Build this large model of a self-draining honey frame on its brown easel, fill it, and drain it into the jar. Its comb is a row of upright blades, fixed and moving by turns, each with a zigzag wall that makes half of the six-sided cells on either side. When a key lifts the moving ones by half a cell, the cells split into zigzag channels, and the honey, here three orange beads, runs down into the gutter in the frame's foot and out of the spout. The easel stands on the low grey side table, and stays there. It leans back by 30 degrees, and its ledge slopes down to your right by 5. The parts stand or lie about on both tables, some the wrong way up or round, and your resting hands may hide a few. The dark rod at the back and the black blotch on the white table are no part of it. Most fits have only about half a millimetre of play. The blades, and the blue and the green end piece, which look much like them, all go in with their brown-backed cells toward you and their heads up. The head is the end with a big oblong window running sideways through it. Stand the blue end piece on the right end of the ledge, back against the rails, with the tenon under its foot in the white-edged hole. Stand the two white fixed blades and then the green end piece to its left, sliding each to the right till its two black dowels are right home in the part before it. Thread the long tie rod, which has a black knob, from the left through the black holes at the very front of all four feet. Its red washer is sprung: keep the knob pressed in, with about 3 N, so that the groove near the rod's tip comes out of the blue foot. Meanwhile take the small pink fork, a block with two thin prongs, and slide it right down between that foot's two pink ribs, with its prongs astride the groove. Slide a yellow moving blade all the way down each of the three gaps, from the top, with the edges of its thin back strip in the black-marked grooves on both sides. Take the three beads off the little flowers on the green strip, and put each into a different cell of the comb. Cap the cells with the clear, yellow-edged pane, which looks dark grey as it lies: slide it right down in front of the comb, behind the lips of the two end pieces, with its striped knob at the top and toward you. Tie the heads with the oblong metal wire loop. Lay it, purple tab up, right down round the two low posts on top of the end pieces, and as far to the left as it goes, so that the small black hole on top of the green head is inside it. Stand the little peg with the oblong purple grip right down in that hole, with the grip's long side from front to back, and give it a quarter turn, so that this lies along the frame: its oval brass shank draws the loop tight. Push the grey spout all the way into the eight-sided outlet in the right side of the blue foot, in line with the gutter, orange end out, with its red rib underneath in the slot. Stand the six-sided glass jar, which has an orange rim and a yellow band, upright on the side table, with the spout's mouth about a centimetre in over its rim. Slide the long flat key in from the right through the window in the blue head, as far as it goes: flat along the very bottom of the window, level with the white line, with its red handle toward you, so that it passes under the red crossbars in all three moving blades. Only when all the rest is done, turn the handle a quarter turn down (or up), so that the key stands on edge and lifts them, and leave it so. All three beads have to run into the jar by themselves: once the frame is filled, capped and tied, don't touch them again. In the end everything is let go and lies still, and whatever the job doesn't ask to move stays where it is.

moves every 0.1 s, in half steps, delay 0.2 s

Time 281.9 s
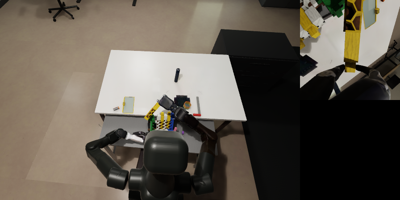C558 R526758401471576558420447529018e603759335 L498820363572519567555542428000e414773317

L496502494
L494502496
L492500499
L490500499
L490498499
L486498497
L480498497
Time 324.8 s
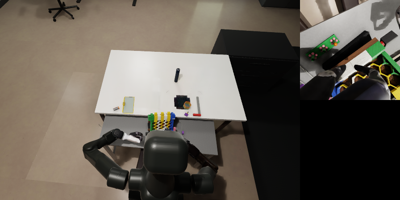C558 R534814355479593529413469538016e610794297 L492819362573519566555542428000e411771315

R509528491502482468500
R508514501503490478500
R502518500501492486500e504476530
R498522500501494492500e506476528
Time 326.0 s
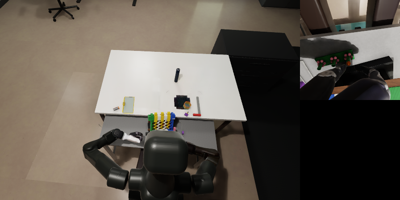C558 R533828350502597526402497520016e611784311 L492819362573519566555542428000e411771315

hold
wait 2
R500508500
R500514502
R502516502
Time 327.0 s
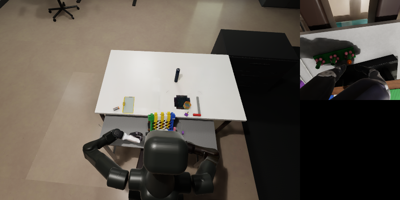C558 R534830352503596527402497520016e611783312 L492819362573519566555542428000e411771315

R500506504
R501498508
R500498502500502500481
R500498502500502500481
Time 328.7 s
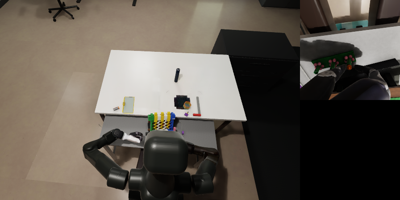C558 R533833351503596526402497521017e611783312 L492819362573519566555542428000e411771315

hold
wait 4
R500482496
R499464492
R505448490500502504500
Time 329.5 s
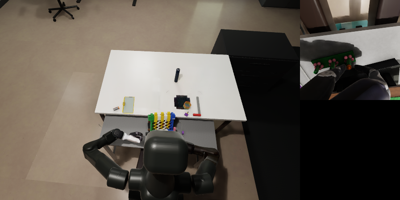C558 R533832351503596526402497521017e612783312 L492819362573519566555542428000e411771315

R513438491503506508500
R532424494503512518530
R545414491504518526530
R560416494506522528515
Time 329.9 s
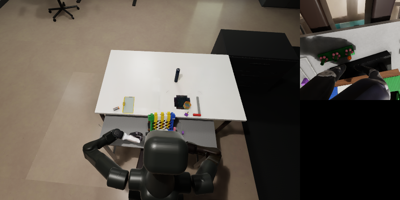C558 R534819349496596528404489524031e617780311 L492819362573519566555542428000e411771315

R563430486504522526505
R565438486504522526500
R563440484504522528500
R563448484502524528500e544502409
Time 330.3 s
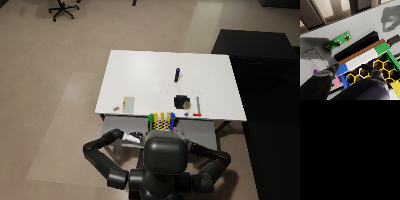C558 R544801350479591535414466537043e627776301 L492819362573519566555542428000e411771315

R563454484502524526500e534512404
R557466476500522528500
R552472474498520530500
R557472480500522528500e514510405
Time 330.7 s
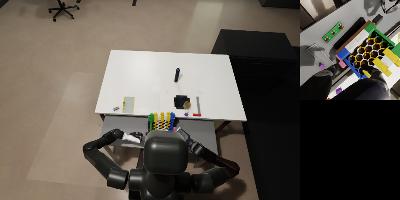C558 R554788348466583544430446547044e635776286 L492819362573519566555542428000e411771315

R557476482500524526500e501520404
R549486477498522530500
R545490479498520532500
R551492485500522530500e476528409
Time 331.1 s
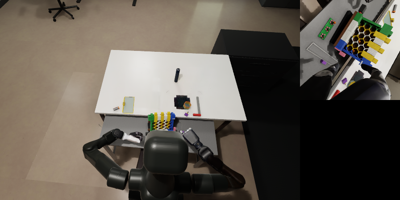C558 R565779347456573553452431554044e637777269 L492819362573519566555542428000e411771315

R553496486500524530500e464538410
R543506483498524536500
R541508483498522536500
R541510485498520532500e443542428
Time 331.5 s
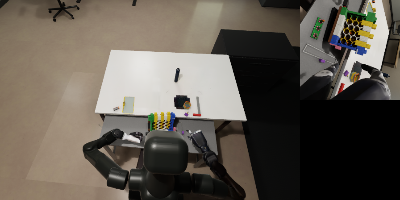C558 R575774346451560563476421556044e633782254 L492819362573519566555542428000e411771315

R539514487500520528500e436544438
R523516488500514524500
R517518491497510520500
R516514495499508514500e458526473
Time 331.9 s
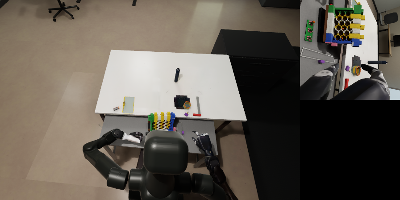C558 R583774344449549571499417556044e625787244 L492819362573519566555542428000e411771315

R512516495499508512500e454528477
R510516495499508514500
R510514495501506512500
R512512497501506510500
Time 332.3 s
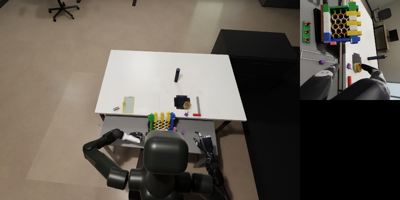C558 R586776343449545574508417556044e619790239 L492819362573519566555542428000e411771315

R510512497499504510500
R504508498500502506500e477512492
R500506498e482510495
R496506498
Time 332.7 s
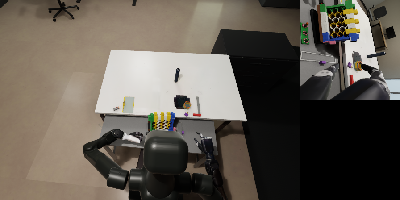C558 R588777343450541576514417554044e616792237 L492819362573519566555542428000e411771315

R496504498
R498504498
R498504498
hold
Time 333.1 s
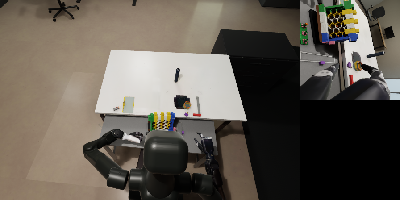C558 R588778343449541576515417554044e615793237 L492819362573519566555542428000e411771315

hold
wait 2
R476520504491496493476
R454538507483490485476
R447536510483488487490
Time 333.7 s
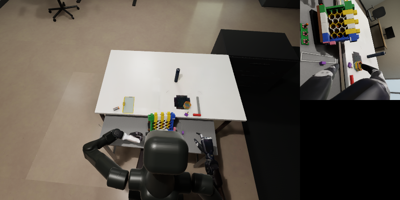C558 R587781343450545574512419557037e615793238 L492819362573519566555542428000e411771315

R449530513487490485500
R447536514487490485500e477528540
R449532513487488487500e471530538
R445532514485488489500
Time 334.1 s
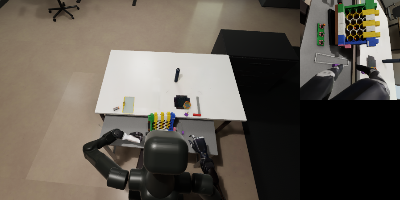C558 R577791344451561562497428569024e613796243 L492819362573519566555542428000e411771315

R443534516485488487500
R445530516487490487500
R449530517487490487500e463528549
R445534516485490487500e457528551
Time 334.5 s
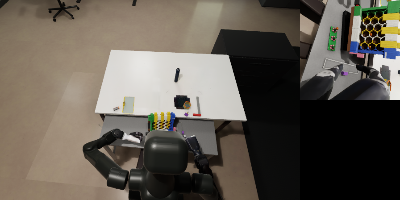C558 R566800345454574550483438577024e608800250 L492819362573519566555542428000e411771315

R443534516485490489500
R441532516485488489500
R443534518485488485500
R443532518487488487500
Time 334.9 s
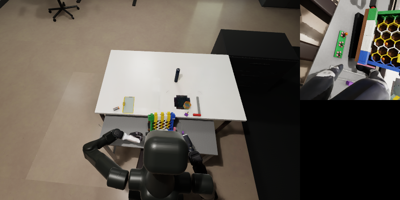C558 R556809346460584536472451583024e602804259 L492819362573519566555542428000e411771315

R441532518487488487500
R441536518485488485500
R443530518487488487500
R461512517494494494500
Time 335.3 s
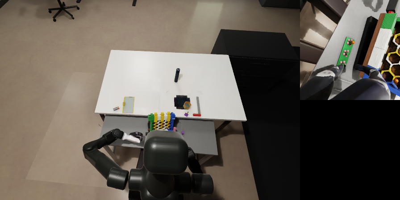C558 R546819348469592522459466585024e597807269 L492819362573519566555542428000e411771315

R471512512496496496500
R475520510496496496500
R474522508494494496500
R480516507496496496500
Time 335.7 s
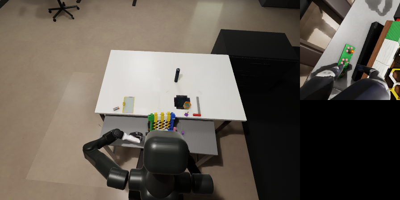C558 R540823349472595516455473585024e592808275 L492819362573519566555542428000e411771315

R484512507
R486510505498498498500
R486510505
R488508505498498498500
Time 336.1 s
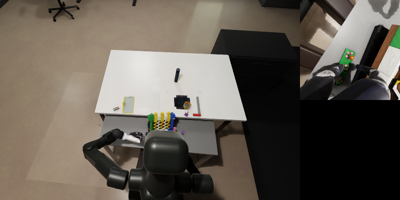C558 R537827350474596512453476585024e589808277 L492819362573519566555542428000e411771315

R488508505498498496500
R488506505
R490502505
R496500502
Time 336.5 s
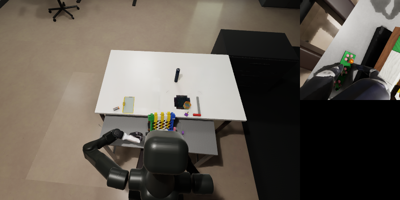C558 R535829350476597511451479585024e588808278 L492819362573519566555542428000e411771315

R498498502
R498496502
R498498502
R498498502
R498498502
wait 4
R500506500
R498512500
R498518498
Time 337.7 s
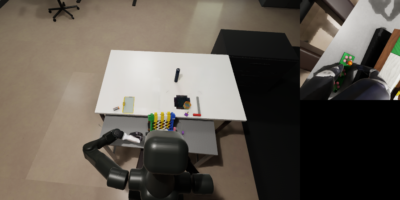C558 R534829351476596511451478584024e587808279 L492819362573519566555542428000e411771315

R498518498498498500500
R500514498
R500512498
R500514498
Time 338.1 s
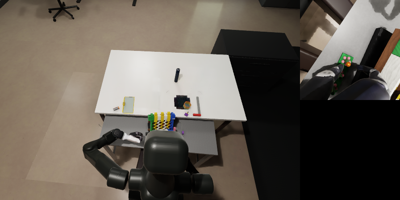C558 R534831352476596512451478584024e587808278 L492819362573519566555542428000e411771315

R500510498
R500506496
R500504496498500500478
R500504496498500500478
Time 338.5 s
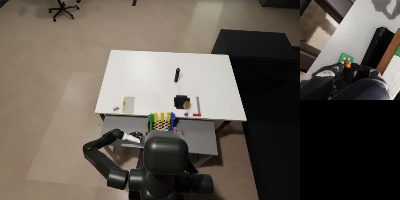C558 R534832352476596512450478584024e587808278 L492819362573519566555542428000e411771315

R500502496
R500504496
R500504496
R500502496
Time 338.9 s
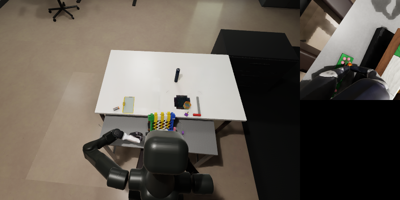C558 R534832352476596511450478584000e587808278 L492819362573519566555542428000e411771315

R500502496
hold
hold
hold
R502502500500500500523
R502502500500500500523
R502502500500500500514
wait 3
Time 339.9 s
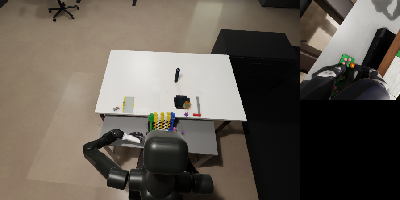C558 R534832352476596511450478584016e587808278 L492819362573519566555542428000e411771315

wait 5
R498498500500500500496
R498498498
R498498498500500502494
R498498498500500500494
hold
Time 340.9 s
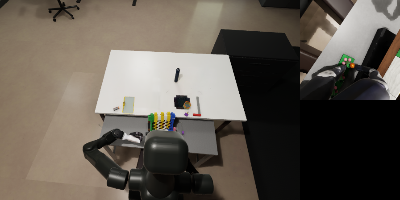C558 R533832352476596511450478584015e587808278 L492819362573519566555542428000e411771315

hold
hold
hold
hold
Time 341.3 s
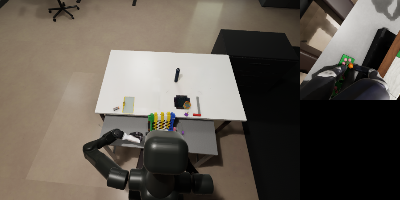C558 R533833351476596511450478584012e587808278 L492819362573519566555542428000e411771315

hold
hold
hold
hold
hold
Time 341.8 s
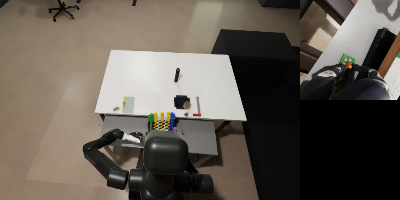C558 R533832351476596511450478584012e587808278 L492819362573519566555542428000e411771315

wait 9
R500504500
R500508500
R500506500
hold
R502500500500500500491
R502500500500500500491
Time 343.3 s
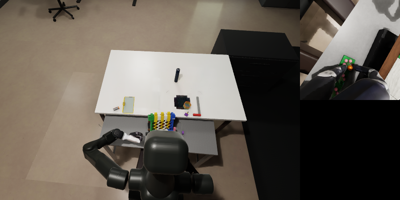C558 R533833351476596510450478584012e587808278 L492819362573519566555542428000e411771315

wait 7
R498492502502500502498
R496482504
R498476494
R499476486
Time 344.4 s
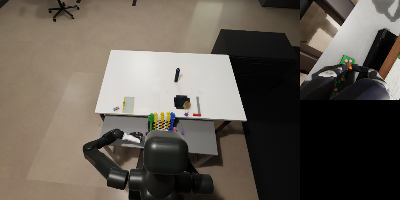C558 R533832351475596511450478584007e587808277 L492819362573519566555542428000e411771315

R497484490
R500496496
hold
hold
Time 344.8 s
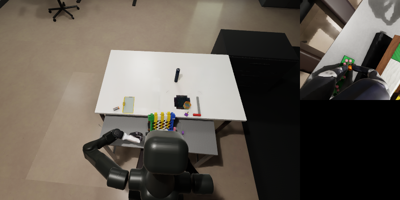C558 R533829349475596511450477583007e587809277 L492819362573519566555542428000e411771315

hold
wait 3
R507464518511506509498
R514428533521512517498
R515420541527516520498
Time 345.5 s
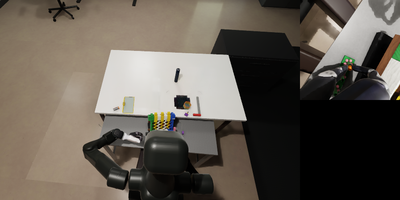C558 R533827350474596514452475584007e587809277 L492819362573519566555542428000e411771315

R511430539527514520498
R513444539527514518498
R513452539527514518498
R513464537527516516498e470508478
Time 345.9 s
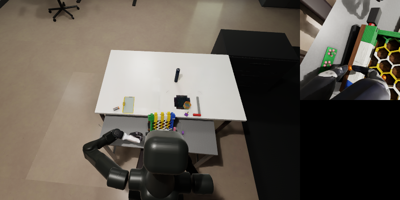C558 R536812359463586535466452581007e586809276 L492819362573519566555542428000e411771315

R515472537527516514498e462508476
R506484536525514516498
R504492534525514514498
R505500520515510507498
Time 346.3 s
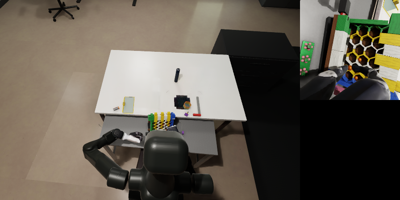C558 R539804367459571557481432571007e582810273 L492819362573519566555542428000e411771315

R503514514506506504498
R505518516506504504498e480502493
R507522516e478502494
R501518510502502502498
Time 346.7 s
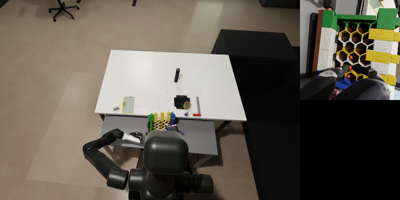C558 R540805372460564566487425565007e578810271 L492819362573519566555542428000e411771315

R497512508504502504498
R501514510
R503514510502502502498
R503512510504502502498
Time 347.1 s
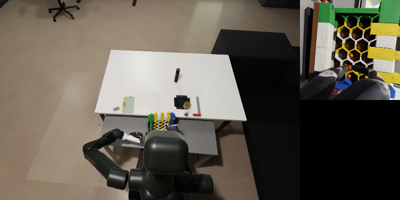C558 R541808374461562567489424564007e576811270 L492819362573519566555542428000e411771315

R500506506
R500504504
hold
hold
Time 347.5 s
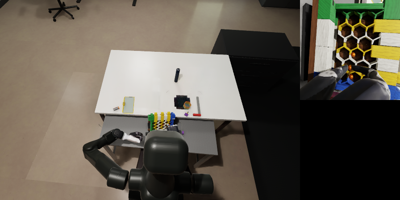C558 R541810374461561568490423563007e575811270 L492819362573519566555542428000e411771315

hold
hold
hold
hold
R498504504
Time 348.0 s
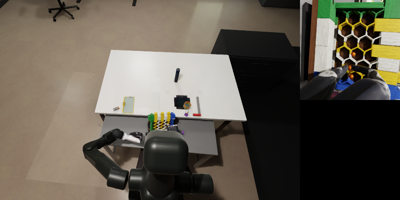C558 R541810375461561569490423563007e575811271 L492819362573519566555542428000e411771315

R497508508
R497512508
R499510508
R498506506
R500502504
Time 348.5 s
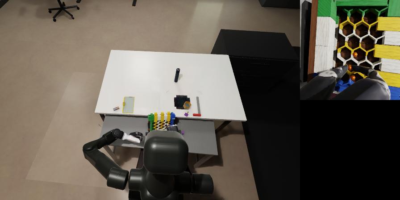C558 R541812376461562569491423563007e575811271 L492819362573519566555542428000e411771315

hold
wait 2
R498498500500500500520
R498498500500500500520
R498500500502500500509
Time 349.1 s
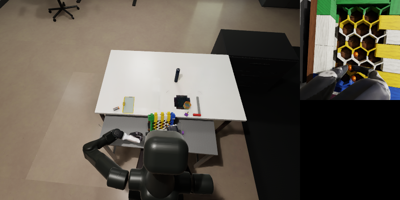C558 R541813376461562569491423564008e575811271 L492819362573519566555542428000e411771315

hold
hold
hold
hold
